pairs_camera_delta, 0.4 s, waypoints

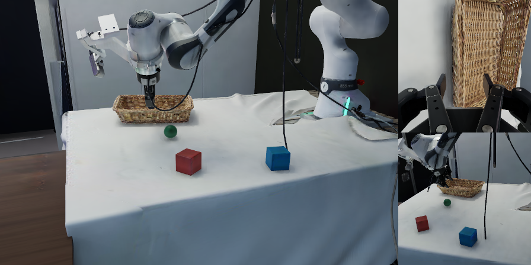R -166 -113 1202, -4 55 83, -6 -83 55, 55. Camera 411, 0 -94 -35

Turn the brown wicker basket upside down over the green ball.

position x=-2 y=+24 z=+29 rotation rx=+0.0 ry=-0.1 rz=-0.1 grip=-12
